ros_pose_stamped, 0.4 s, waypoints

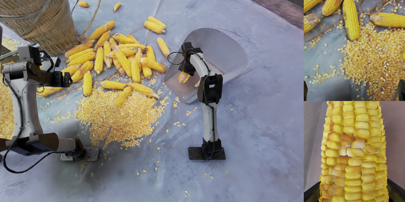R 524 -285 78, 24 -13 -96, -53 -85 -1, 59. L 278 390 321, 46 -1 -89, 0 -100 1, 97. Camera -166 -32 972, 46 -1 -89, 0 -100 1
right_pose: {position: {x: 0.5237, y: -0.2849, z: 0.0777}, orientation: {x: 0.952, y: -0.272, z: 0.134, w: 0.032}}
right_gripper: {position: 0.0592}
left_pose: {position: {x: 0.2777, y: 0.3903, z: 0.3210}, orientation: {x: 0.972, y: -0.001, z: 0.234, w: 0.004}}
left_gripper: {position: 0.0971}

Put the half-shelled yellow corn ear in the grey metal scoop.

right_pose: {position: {x: 0.5505, y: -0.3174, z: 0.0555}, orientation: {x: 0.946, y: -0.280, z: 0.152, w: 0.052}}
right_gripper: {position: 0.0529}
left_pose: {position: {x: 0.2779, y: 0.3903, z: 0.3213}, orientation: {x: 0.972, y: -0.001, z: 0.235, w: 0.004}}
left_gripper: {position: 0.0976}
